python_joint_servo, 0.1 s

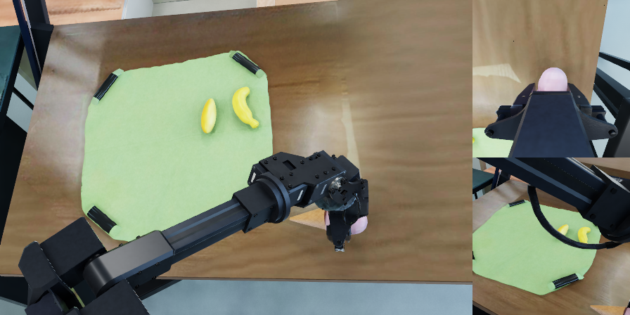R joints -46 10 22 -2 56 42, 217 -226 41, 0 0 -100, -100 -5 0, 42. Camera -9 -261 730, 40 23 -89, 11 -97 -21
arm.servo_j([-0.795, 0.174, 0.384, -0.043, 0.981, 0.740])
arm.gripper.move(0.042)

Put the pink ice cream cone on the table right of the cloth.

arm.servo_j([-0.806, 0.207, 0.393, -0.045, 0.943, 0.745])
arm.gripper.move(0.032)
